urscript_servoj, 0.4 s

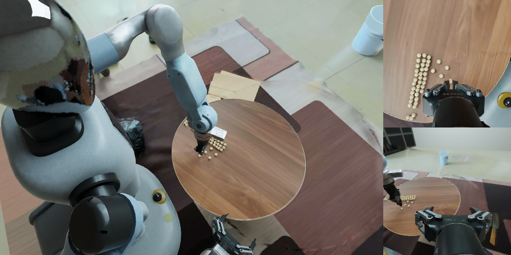R joints -110 77 71 136 18 -33 -38, 307 -323 266, 79 23 -57, 27 -96 -1, 104. L joints -37 -84 115 -90 -125 32 -18, 392 40 45, 1 0 -100, -82 -57 -1, 10. Camera 83 -387 1152, 26 44 -86, 86 -51 0
servoj([-1.9197, 1.3431, 1.2414, 2.3750, 0.3218, -0.5764, -0.6650]) # right
rq_move(0) # right
servoj([-0.6405, -1.4720, 2.0045, -1.5621, -2.1880, 0.5594, -0.3058]) # left
rq_move(231) # left

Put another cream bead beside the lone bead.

servoj([-0.5998, -1.5141, 1.9844, -1.5201, -2.2132, 0.5630, -0.3304]) # left
rq_move(247) # left
